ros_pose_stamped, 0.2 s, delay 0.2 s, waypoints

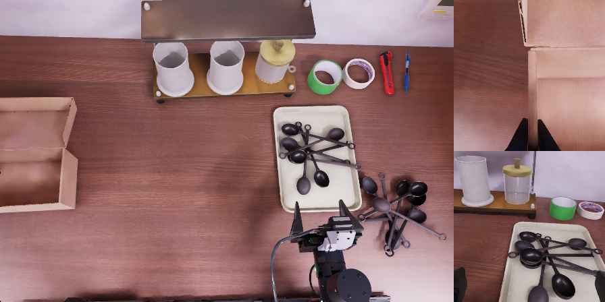R 235 -234 177, 98 3 -19, 4 -100 6, 94. L 317 530 108, 56 9 -82, 6 -100 -6, 4. Camera 150 2 864, 29 -5 -96, -1 -100 5
right_pose: {position: {x: 0.2348, y: -0.2338, z: 0.1767}, orientation: {x: 0.772, y: 0.035, z: 0.634, w: 0.011}}
right_gripper: {position: 0.0938}
left_pose: {position: {x: 0.3168, y: 0.5299, z: 0.1080}, orientation: {x: -0.954, y: -0.019, z: -0.295, w: 0.040}}
left_gripper: {position: 0.0045}

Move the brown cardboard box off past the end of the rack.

right_pose: {position: {x: 0.2348, y: -0.2338, z: 0.1768}, orientation: {x: 0.772, y: 0.035, z: 0.635, w: 0.011}}
left_pose: {position: {x: 0.3176, y: 0.5282, z: 0.0912}, orientation: {x: -0.955, y: -0.013, z: -0.297, w: 0.007}}
left_gripper: {position: 0.0000}
